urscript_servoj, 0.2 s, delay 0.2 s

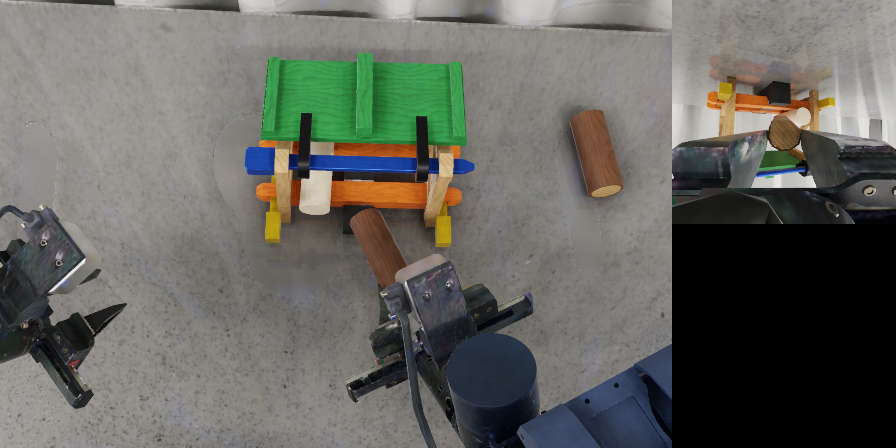R joints 28 127 31 70 0 2, 380 -52 86, 79 40 -46, -45 89 1, 32. L joints 10 104 42 -1 37 52, 358 208 125, 47 -54 -70, 77 64 1, 36. Camera 163 2 834, 35 1 -94, 2 -100 0
servoj([0.4929, 2.2163, 0.5422, 1.2140, 0.0042, 0.0315]) # right
rq_move(159) # right
servoj([0.1794, 1.8222, 0.7275, -0.0132, 0.6446, 0.9008]) # left
rq_move(146) # left

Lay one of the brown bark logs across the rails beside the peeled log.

servoj([0.5916, 2.3712, 0.7136, 1.2315, 0.2625, 0.1427]) # right
rq_move(255) # right
rq_move(151) # left
